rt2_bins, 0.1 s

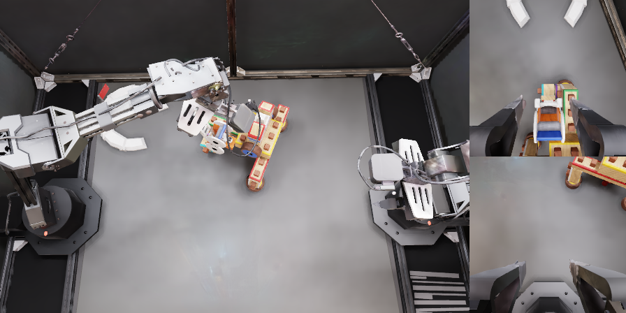R -2 -293 235, -1 42 -91, 100 0 -2, 50. L 193 91 216, 11 22 -97, 91 -42 0, 51. Camera -146 0 925, 31 0 -95, -3 -100 -1

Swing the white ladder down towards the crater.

0 128 128 128 129 128 128 21 128 128 128 129 128 128 20
